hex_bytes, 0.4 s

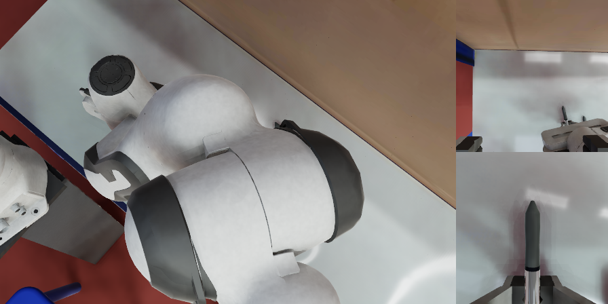R -170 1046 336, 0 100 0, 90 0 -44, 10. L -204 751 505, 1 100 1, 78 0 -62, 78. Camera 1063, 0 96 27, 100 0 0

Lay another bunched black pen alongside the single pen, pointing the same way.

83392366F80D809699EF2800800800800800800001
